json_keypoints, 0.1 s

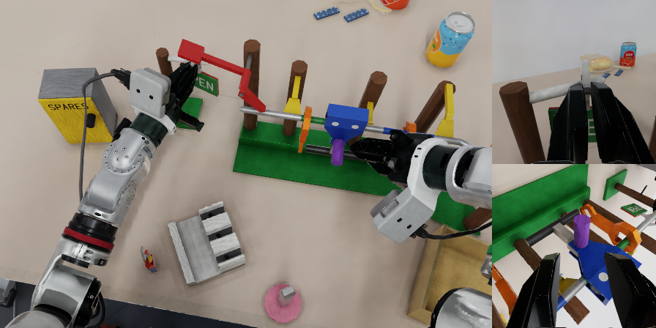R 369 -151 173, 38 63 -68, -3 74 67, 34. L 471 117 154, 96 -27 10, -27 -96 -3, 6. Camera 75 -59 662, 45 10 -89, 22 -97 0
{"right": {"points": [323.6, -226.0, 254.8, 370.2, -170.9, 155.2, 368.5, -130.5, 191.7]}, "left": {"points": [355.7, 148.8, 141.8, 467.3, 104.3, 153.9, 474.1, 129.1, 154.8]}}

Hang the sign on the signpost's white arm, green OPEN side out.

{"right": {"points": [323.5, -226.0, 254.8, 370.2, -170.6, 155.3, 368.5, -130.7, 191.4]}, "left": {"points": [355.3, 155.0, 139.2, 468.0, 114.5, 151.6, 473.1, 133.8, 151.8]}}
